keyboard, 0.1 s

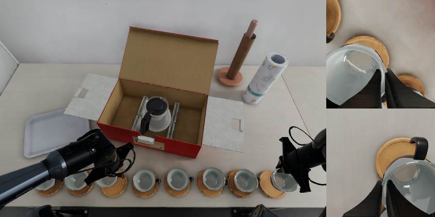R 407 625 163, 1 100 0, 2 0 -100, 5. L -155 622 165, -6 100 5, 71 1 70, 5. Camera 718, 1 84 54, 100 -1 0

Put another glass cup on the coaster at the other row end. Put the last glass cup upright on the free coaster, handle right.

R> r1 x5 L> x5
